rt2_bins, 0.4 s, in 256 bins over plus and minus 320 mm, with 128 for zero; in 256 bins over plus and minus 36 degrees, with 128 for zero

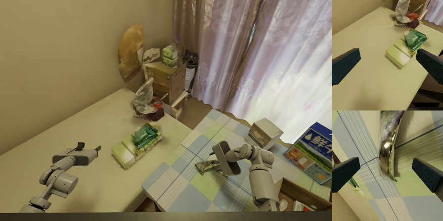R 487 -282 94, 33 11 -94, -89 -30 -34, 88. L 530 420 187, 76 1 -65, -1 -100 -4, 94. Base. Camera 57 -2 948, 71 0 -71, 0 -100 0

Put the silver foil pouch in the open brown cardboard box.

0 130 128 121 128 128 127 16 128 128 128 128 128 128 0 128 128 128
